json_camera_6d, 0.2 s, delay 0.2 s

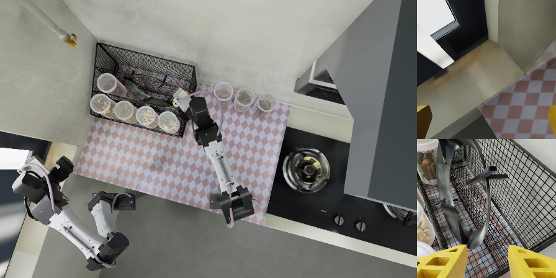R -112 -161 934, -57 -59 57, 70 -71 -4, 32. L -619 117 913, -48 -40 78, 76 -64 14, 94. Camera 1113, -2 -13 -99
{"right": {"position": [-0.112, -0.161, 0.934], "rotation": [-0.428, -0.377, -0.821, 0.702, -0.711, -0.039], "gripper": 0.032}, "left": {"position": [-0.619, 0.117, 0.913], "rotation": [-0.438, -0.660, -0.611, 0.758, -0.636, 0.144], "gripper": 0.094}}

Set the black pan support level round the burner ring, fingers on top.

{"right": {"position": [-0.126, -0.177, 0.934], "rotation": [-0.436, -0.348, -0.830, 0.702, -0.708, -0.072], "gripper": 0.032}, "left": {"position": [-0.619, 0.116, 0.913], "rotation": [-0.437, -0.660, -0.610, 0.759, -0.635, 0.144], "gripper": 0.094}}
